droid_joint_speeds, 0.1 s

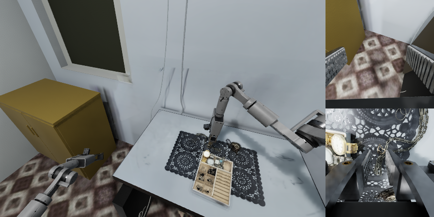R joints -44 74 71 -78 42 105 -39, 585 -265 71, 8 -2 -100, 96 -26 8, 22. L joints 75 105 -94 -80 9 43 -18, 596 424 -67, 74 -3 -68, -1 -100 3, 81. Torso joints 51. Base. Camera 55 1 683, 81 0 -59, 0 -100 -1

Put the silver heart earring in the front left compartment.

[-0.11, 0.09, -0.06, 0.14, -0.02, -0.26, -0.13, 0.73, 0.00, 0.00, 0.00, 0.00, 0.00, 0.00, 0.00, 0.00, 0.000, 0.000, 0.000, 0.00]
